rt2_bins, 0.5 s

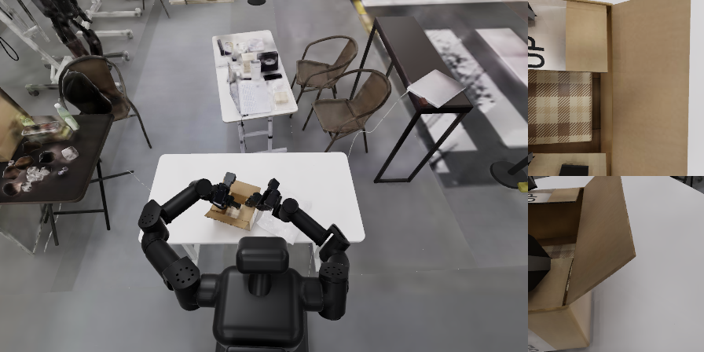R 501 93 108, 28 60 -75, -30 -68 -66, 0. L 492 193 103, 25 -8 -97, -30 -95 0, 106. Camera -178 -25 1359, 56 3 -83, 4 -100 -1

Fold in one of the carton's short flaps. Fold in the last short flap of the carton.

0 128 128 128 128 128 128 255 128 128 115 128 128 128 0
